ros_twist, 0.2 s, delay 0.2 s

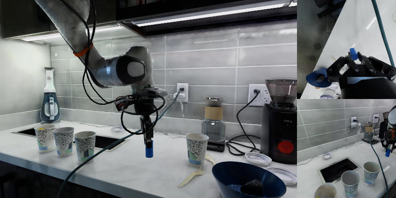R 572 112 99, 9 -5 -100, 35 94 -1, 30. Camera 254 -402 327, 52 85 -10, 85 -53 0

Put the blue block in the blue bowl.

twist: {linear: {x: 0.001, y: -0.002, z: 0.000}, angular: {x: 0.00, y: 0.00, z: 0.00}}
gripper: {position: 0.000}
